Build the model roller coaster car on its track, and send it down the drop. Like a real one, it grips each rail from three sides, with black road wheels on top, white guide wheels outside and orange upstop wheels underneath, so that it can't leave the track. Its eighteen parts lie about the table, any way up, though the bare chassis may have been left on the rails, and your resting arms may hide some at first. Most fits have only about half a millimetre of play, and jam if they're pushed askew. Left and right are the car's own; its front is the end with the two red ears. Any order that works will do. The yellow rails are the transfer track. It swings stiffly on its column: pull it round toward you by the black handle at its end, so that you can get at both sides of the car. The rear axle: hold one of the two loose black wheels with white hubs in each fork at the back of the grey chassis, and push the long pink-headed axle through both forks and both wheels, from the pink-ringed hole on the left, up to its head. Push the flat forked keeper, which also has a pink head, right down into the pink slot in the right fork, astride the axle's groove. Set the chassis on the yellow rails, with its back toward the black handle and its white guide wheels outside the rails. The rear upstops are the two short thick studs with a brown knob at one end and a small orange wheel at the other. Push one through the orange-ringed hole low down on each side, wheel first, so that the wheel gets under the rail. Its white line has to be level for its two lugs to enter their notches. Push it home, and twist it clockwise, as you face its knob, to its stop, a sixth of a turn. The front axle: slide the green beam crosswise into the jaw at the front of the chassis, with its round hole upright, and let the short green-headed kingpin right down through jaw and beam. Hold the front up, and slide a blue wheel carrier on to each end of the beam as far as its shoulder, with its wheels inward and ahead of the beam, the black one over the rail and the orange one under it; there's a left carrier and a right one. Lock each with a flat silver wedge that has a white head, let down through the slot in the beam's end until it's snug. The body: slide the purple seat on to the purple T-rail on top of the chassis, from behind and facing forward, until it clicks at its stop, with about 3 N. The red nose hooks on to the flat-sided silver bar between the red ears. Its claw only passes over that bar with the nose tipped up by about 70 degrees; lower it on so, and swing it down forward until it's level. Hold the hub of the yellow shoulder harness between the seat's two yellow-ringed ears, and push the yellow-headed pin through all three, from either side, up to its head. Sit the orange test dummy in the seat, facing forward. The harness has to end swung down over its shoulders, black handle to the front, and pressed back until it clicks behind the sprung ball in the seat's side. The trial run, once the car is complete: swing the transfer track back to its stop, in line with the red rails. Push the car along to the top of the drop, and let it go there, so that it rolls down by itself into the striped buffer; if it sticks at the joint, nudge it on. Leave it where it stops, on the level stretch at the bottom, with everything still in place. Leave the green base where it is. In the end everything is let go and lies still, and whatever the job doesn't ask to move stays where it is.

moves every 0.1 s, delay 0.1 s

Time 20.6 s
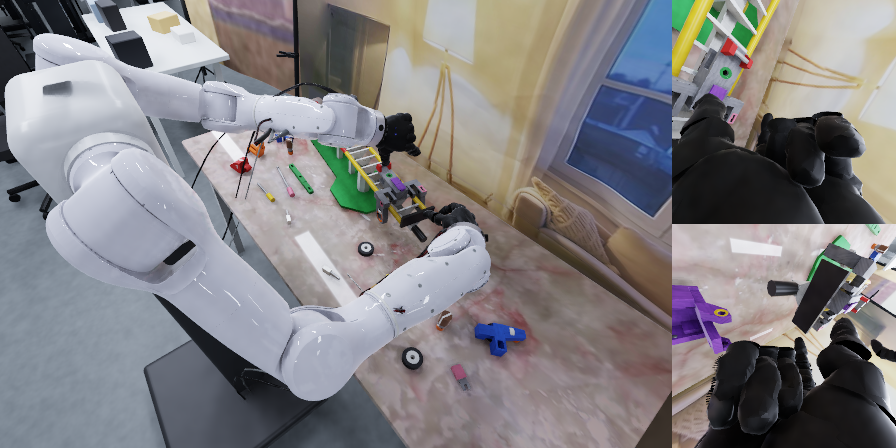C548 R563650386445532577419458459041e490618292 L540628426512597519591482537054e431601434

R499525490494498496500
R496521498496499497500
R494521502496499496500
R491523503496498498500
R492519502497499498500
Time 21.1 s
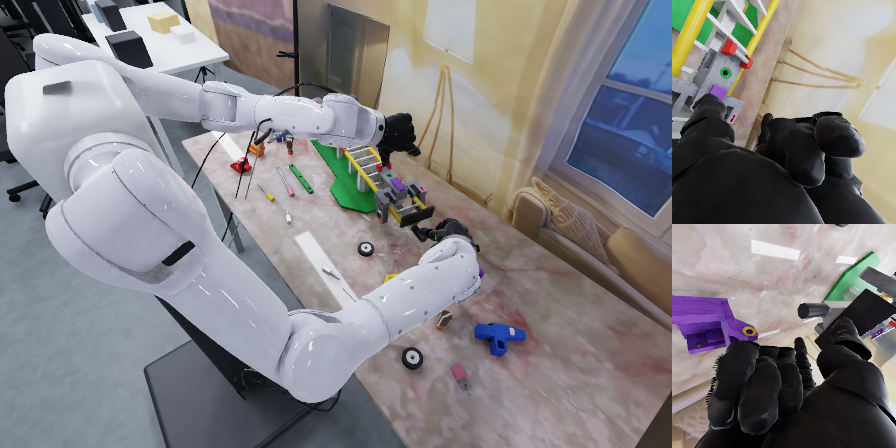C548 R562661383447543573416462461041e489619291 L540628426512597519591482537054e431601434

R495514502
R494510503498499499491
R494507504499499500491
R494505505
R494506506
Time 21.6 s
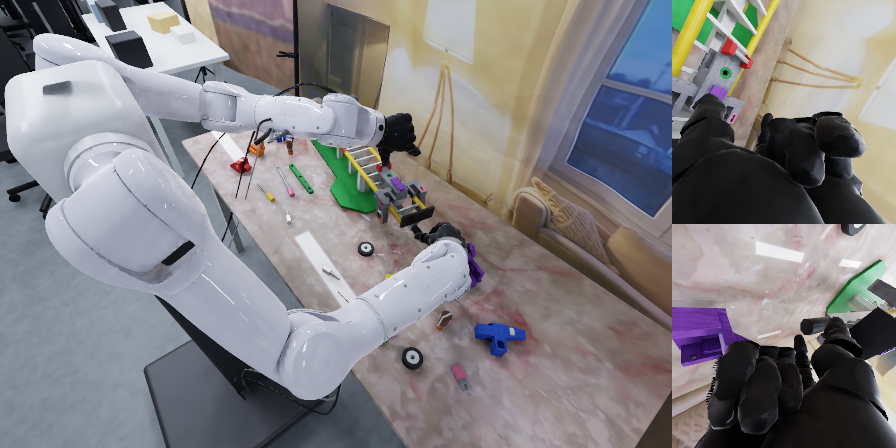C548 R560666385447546571416463461032e488620292 L540628426512597519591482537054e431601434

R494506505
R494506505
R496505503499500500483
R497503501499500500483
R499502499499500500495
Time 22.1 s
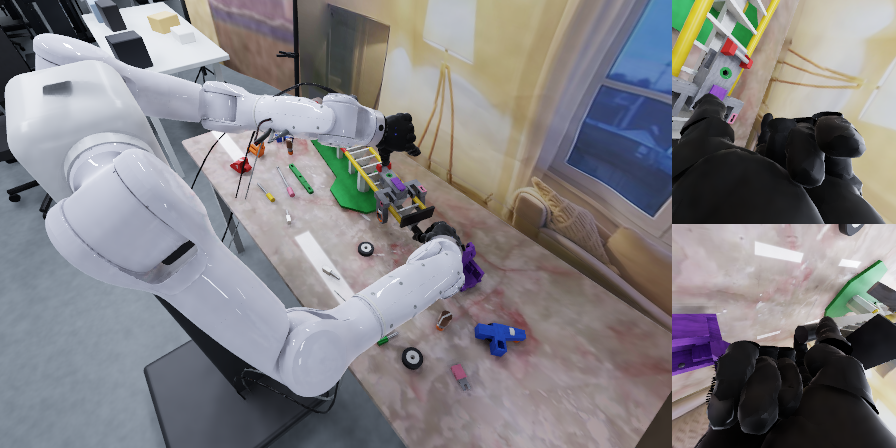C548 R558668387447546572416463461020e488621293 L540628426512597519591482537054e431601434

R499502499
R498502499
R498502499
R499502499
R499502500
R499502500
R499502500
R499502500
R499502500
R499502500
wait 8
R485502494500503502500
R471502488500505504500
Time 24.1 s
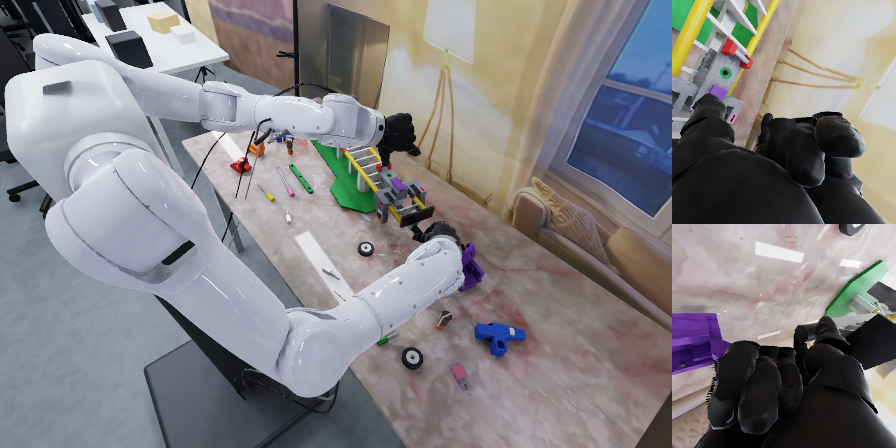C548 R558667387448546572415463462019e486621292 L540628426512597519591482537054e431601434

R463502487500506506500
R462502488500506506500
R461502490501506506500
R460502491501506506500
R459502493501506506500
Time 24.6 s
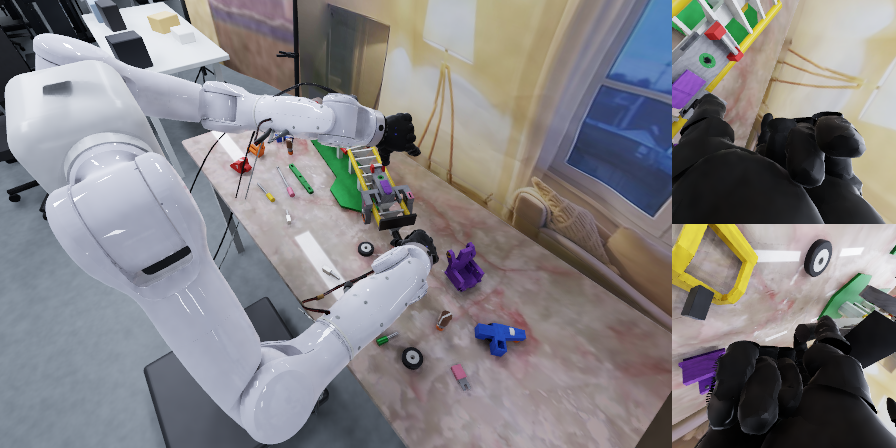C548 R540667381454541579415455473018e473623278 L540628426512597519591482537054e431601434

R459502495501506506500
R459502497501507507500
R458502499502507507500
R458503501503506507500
R458503502503506507500
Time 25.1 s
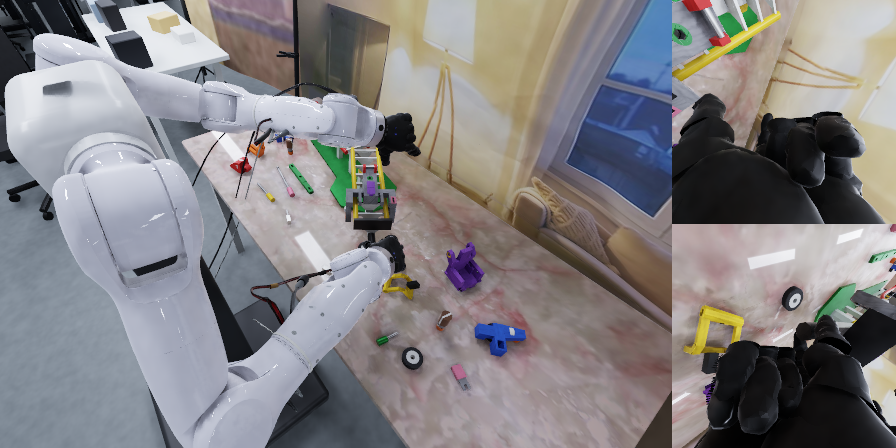C548 R522667380461535585416448483018e459625271 L540628426512597519591482537054e431601434

R457503505502506507500
R457503506502506506500
R457502509503506506500
R456503510504506507500
R458503512504505507500
